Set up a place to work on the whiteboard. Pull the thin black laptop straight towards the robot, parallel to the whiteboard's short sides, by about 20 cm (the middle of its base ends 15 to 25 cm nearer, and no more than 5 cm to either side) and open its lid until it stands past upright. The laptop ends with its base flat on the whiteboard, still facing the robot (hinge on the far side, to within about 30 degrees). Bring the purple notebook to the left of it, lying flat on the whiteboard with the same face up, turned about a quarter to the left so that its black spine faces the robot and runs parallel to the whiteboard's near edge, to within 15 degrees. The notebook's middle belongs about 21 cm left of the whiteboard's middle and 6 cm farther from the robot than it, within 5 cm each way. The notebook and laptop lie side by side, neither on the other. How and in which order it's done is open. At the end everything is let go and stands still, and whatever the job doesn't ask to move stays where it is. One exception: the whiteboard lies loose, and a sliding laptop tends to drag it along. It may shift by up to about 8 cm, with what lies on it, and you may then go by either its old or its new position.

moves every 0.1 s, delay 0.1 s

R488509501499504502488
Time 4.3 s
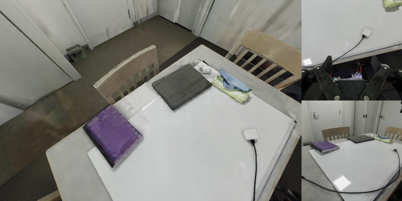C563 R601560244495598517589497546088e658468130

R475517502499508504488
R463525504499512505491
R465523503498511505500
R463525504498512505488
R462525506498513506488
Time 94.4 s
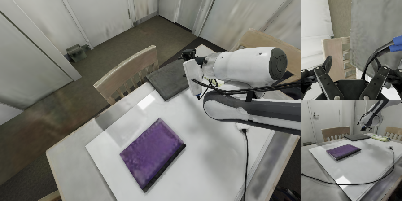C563 R537604350463567564540574446088e608513224

R503511486
R504511485
R504509486
R505506486
R506504485
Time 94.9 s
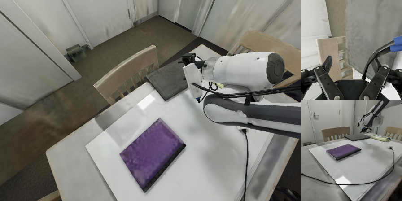C563 R538609347463569563541573445088e608513224

R507501484
R508498483
R509495483
R509494483
R509495482
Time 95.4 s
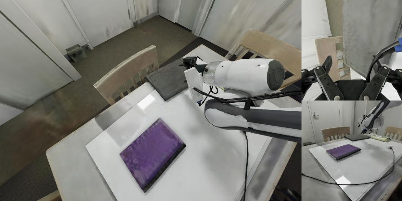C563 R539610345463568563540573445088e608512224

R508497482
R508498482
R506497485
R505496487
R504495489
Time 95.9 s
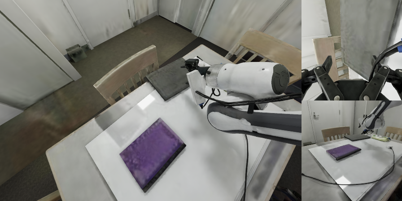C563 R541611342463568563540573445088e608511223

R503494490
R503494491
R503494491
R503495491
R503495491
R503495491
R503495491
R502495491
R502496492
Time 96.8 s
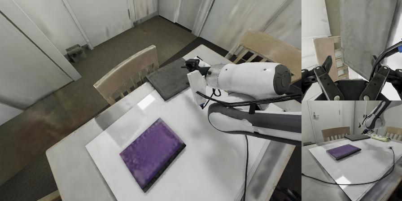C563 R541610341463568563540573445088e609510223

R501497493
R501498495
R500498496
R500499497
R500499497
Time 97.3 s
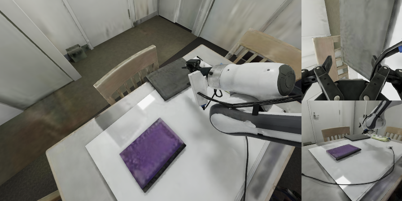C563 R542610340463568563541573445088e609509223

R500499497
R500499498
R500498498
R500498498
R500498498
R500499498
R500499498
R500499498
R500499498
R501514496
R502528493499502502500
R503535493
R502540496
R500538500
R499533503
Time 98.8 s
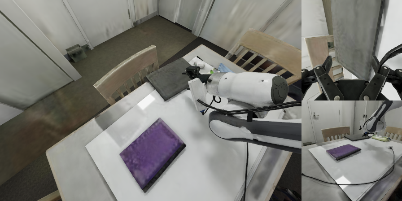C563 R544619336463569562540572443088e608511224

R498526505
R497521509
R496517511
R495514512
R494512513
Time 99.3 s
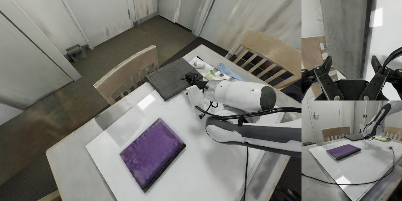C563 R544626335463570562540572443088e608516225

R492510515
R491508516
R490507517
R490507515
R492508513
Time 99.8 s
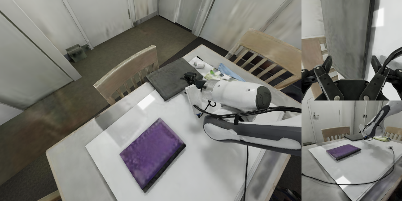C563 R543627338463568563539573444088e607519226

R493509510
R494509509
R494509508
R495508507
R495508507
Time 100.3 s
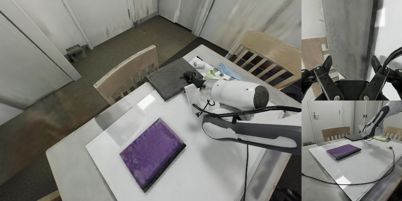C563 R542627338463568563539573444088e607520227

R495508507
R495508507
R495508507
R495508507
R495507506
R496505505
R497502503
R498501502
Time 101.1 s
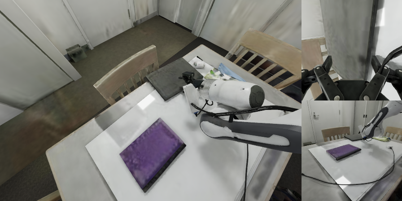C563 R542629340463568563538573443088e607522227

R498500502
R499499501
hold
R498499502
R497499503
R497500504
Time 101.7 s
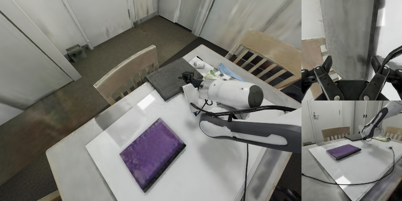C563 R541629340463568563538573443088e606523227

R496500504
R496500504
R496500505
R495500505
R495499506
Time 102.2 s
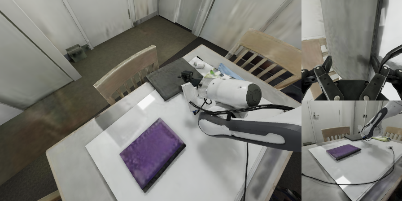C563 R541629341463568563538573443089e606524227

R494499508
R493498509
R493497510
R492496511
R493495510
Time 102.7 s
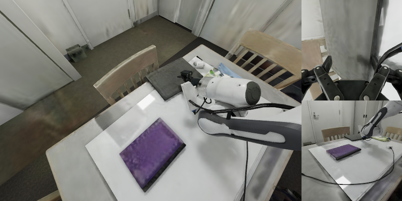C563 R540629342463570562539572442089e606524227

R493495510
R493495509
R493495509
R493495509
R493495509
R493495509503500501500
R493495509503500501500
R494495509
R494495509
R494495509
R494495509
R494495509
R497497503
R500498499
R501498498503500501500
R503497494
R505497492
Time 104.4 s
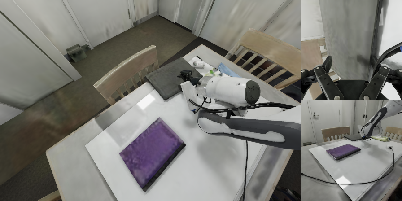C563 R540629342463570562539572442089e606524227

R506496489
R506496490
R505494493
R503491496
R502491499
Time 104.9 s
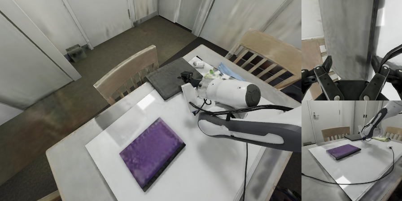C563 R540630341463569562538573443088e606524227

R500491501
R500491501
R500492501
R500493500
R501494499
R501494499
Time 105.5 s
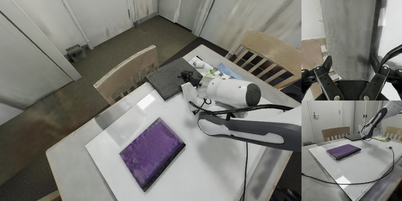C563 R540629342463568563538573443088e606524227

R501494499
R501494499
R501494499
R501495499
R501495498
R501497498
R502498497
R502498497
R502498497
R502498497
R502498497
R502498497
R502499497
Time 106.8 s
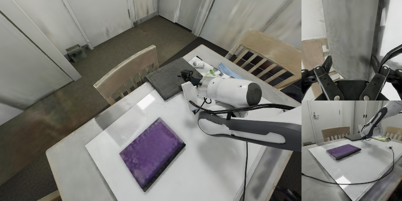C563 R540628342463568563538573444088e606523227

R502500497
R502501498
R501501499
hold
hold
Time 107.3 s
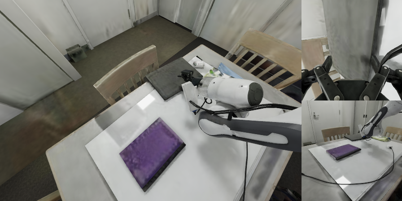C563 R540627341463568563538573443088e606523227

R501502499
R501502499
R501501500
hold
R500501501
R499501502
R498501504
R498501505
R497501507
R496501508
R495502509
R494503510
R494504510
R494504511
R494504511
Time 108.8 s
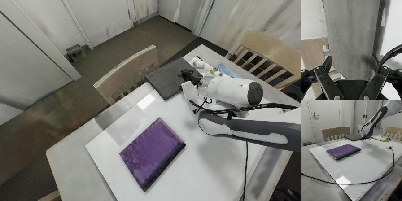C563 R540627342463568563538573443089e606522227

R494504511
R494504511
R494504511
R494504511
R494504511
R494504511
R494504511
R494504511
R494504510
R494504511
R494504510
R494504510
R496504507
R498504505
R499504502
R501504500
R503504497
R503504497
R502503499
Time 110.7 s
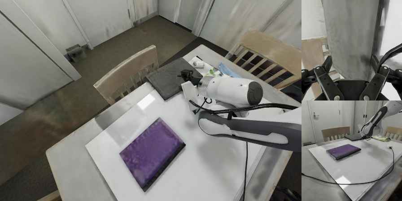C563 R540627341463569563538573443088e606522227

R500501502
R500500502
R500500502
R500500502
R500500502
R500500502
R500500502
R500500502
R499501502
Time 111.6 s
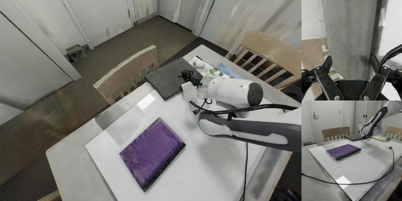C563 R540627341463568563538573443088e606522227

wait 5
R499502501
R500503501
R499503502
R499502502
R499502502
R499502503
R499502503
R499502503
R499502503
R499502502
R499502502
R499501502
hold
hold
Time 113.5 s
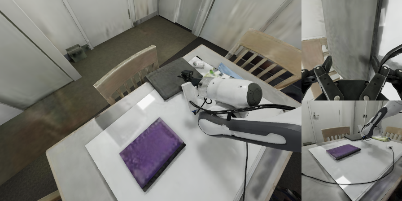C563 R540628341463568563538573443088e606523227

R498500502
R497500503
R496500505
R495501506
R494500508
R493500509
R493500509
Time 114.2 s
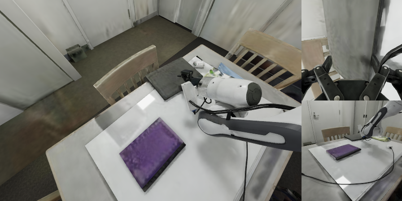C563 R540628342463568563538573443089e606523227

R493500509
R494500509
R494500508
R494500508
R494500508
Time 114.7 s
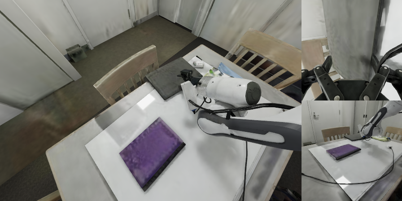C563 R540628343463568563538573443089e606524227

R494500508
R494500507
R494500507
R494500507
R495500507
R495500507
R494500507
R494500507
R494499508
R493498509
R493496510
R492494510
R492492511
R492489511
R492485511
R491480512
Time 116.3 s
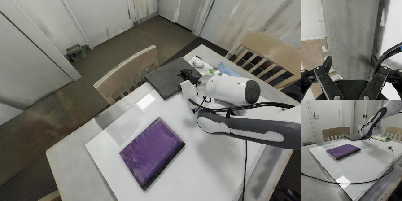C563 R539628343463569562539572443089e606524227

R491476512
R491473512
R491471512
R492469512
R492468511
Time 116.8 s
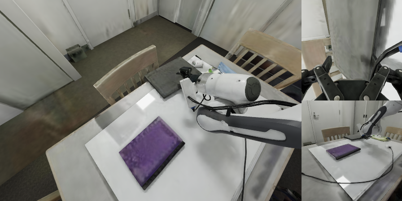C563 R538625345463569563539573443089e606523227

R492466511
R492464511
R493463511
R494469509
R495475507
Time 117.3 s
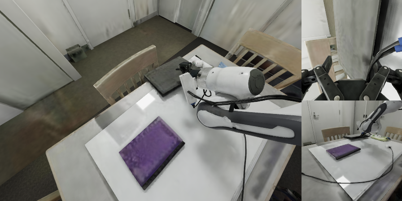C563 R536618347463568563539573444089e606521226

R496480505
R497484505
R497485504
R497485504
R497485504
R497485504
R497485504
R498486504
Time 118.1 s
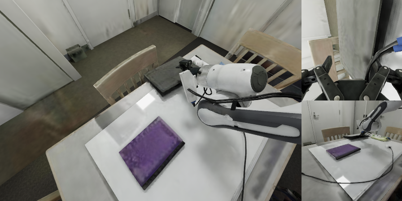C563 R536616348463568563539573444089e606520226

R499489503
R501500498
R503510494497500499500
R504515492496500498500
R504516491496500498500
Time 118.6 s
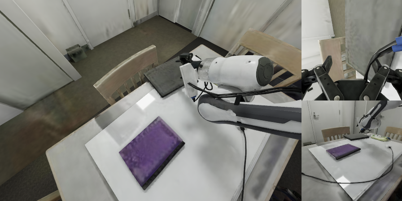C563 R535609350462566565537575446088e606518225

R504516492497500498500
R504515492497500499500
R504515492497500499500
R490518487497499499470
R476522482496497499470
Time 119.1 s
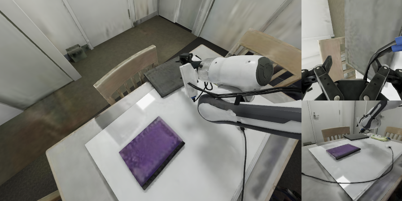C563 R534610350462566565538575446085e605519225

R466525479496496499474
R459528479496496499460
R458530480496496499463
R460531483497497499472
R461531484497497500460
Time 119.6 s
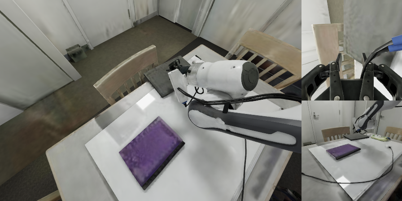C563 R519613343458568560542574447039e600522223

R462531485497497500461
R463531486497497500470
R462531487497497500479
R461531487498497500489
R461530487498497500500
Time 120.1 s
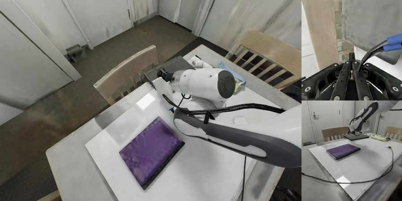C563 R502617337454568557545573448000e593530221

R464535488498497500500
R468537490498498500500
R479535495
R490537500
R499538503
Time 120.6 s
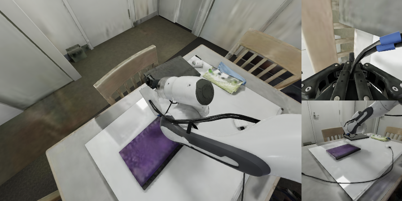C563 R490623332451569554546573449000e589540219

R503534504
R505533503
R505532502
R505528500
R505528500
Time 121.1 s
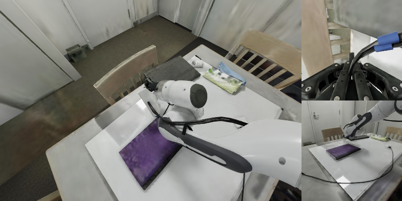C563 R489628333451568555546573450000e589548218

R505527499
R505527498
R505527498
R505528498
R505527498
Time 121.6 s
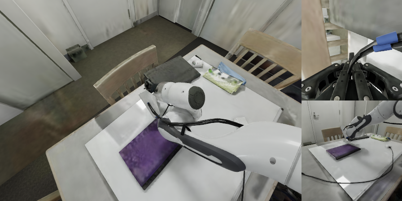C563 R489631334451568555546573450000e589553218

R506525498
R506522497
R506520497
R506519497
R506519497
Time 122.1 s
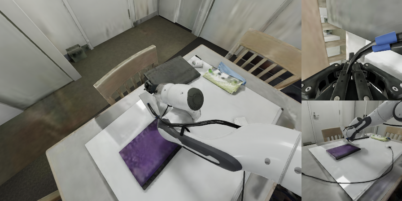C563 R489633334451568555546573450000e589555218

R506520497
R506520497497501498500
R507520497497501498500
R507520497
R507520497
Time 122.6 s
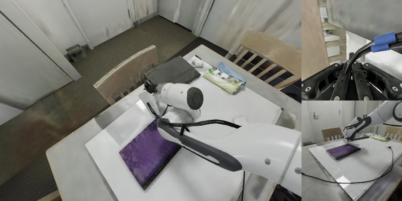C563 R489633334451568555546573450000e589556218

R507520497
R507520497
R507520497
R500500500500500500500
R500500500
R499497501
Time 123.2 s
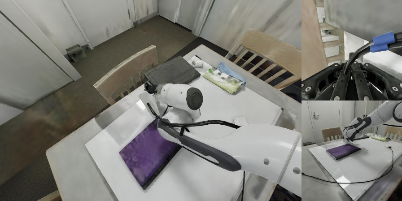C563 R489633334452569554546573449000e589556218

hold
R501502499
R501503498
R502503498
R503507498498500499500
R505510497
R506514496497501498500
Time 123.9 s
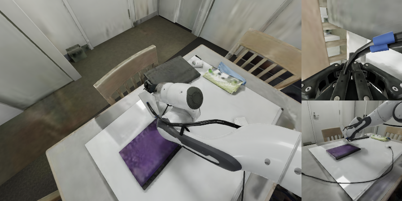C563 R489633334452569554546573449000e589556218

R507516496497501498500
R507517495496501498500
R507516495497501498500
R507514495497501498500
R508513495497501498500
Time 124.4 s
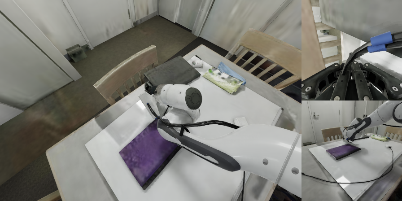C563 R490637333453571553547571447000e589557217

R509511493497501497500
R510510492497501497500
R511510490497500497500
R513510488496500497500
R515510486496500496500
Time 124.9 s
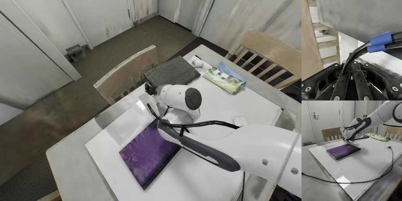C563 R490637332454572552548570447000e589555218

R517510484496500496500
R519511482495500496500
R520513481495501496500
R521513480495501496500
R521514480495501496500
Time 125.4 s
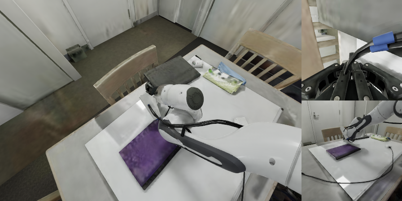C563 R492636330454573551549569446000e589550218

R522515479495500496500
R522515478494500496500
R522516478494500495500
R522516477494500495500
R522516476494500496500
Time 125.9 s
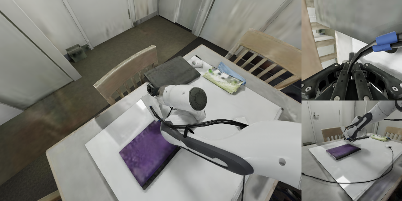C563 R494636328456574550550567445000e589543218

R523516476494500496500
R523516476494500496500
R523516475494500496500
R522516475494500496500
R522516474494500496500
